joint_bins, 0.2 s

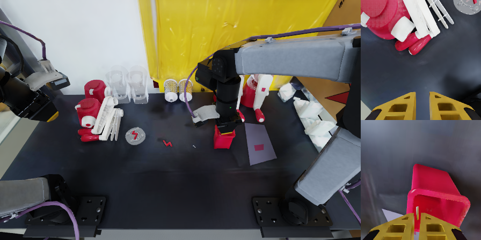R joints 37 101 75 -73 0 -60, 222 -141 88, -13 -11 -99, 98 12 -14, 2. L joints 20 69 68 -81 12 54, 201 347 188, 20 -15 -97, -58 -82 1, 8. Camera -88 1 526, 63 -1 -78, 0 -100 1

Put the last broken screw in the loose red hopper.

124 126 124 130 129 134 0 128 128 128 128 128 128 21
